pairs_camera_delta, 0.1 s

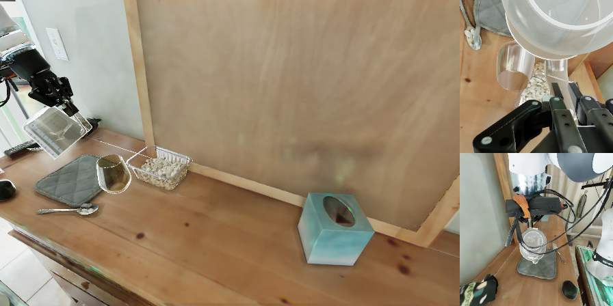R -464 -125 654, 42 76 50, 1 -55 83, 14. Camera 524, 5 -82 -57

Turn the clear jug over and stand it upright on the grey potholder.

position x=+8 y=-5 z=-11 rotation rx=-0.4 ry=+12.3 rz=-8.0 grip=-13
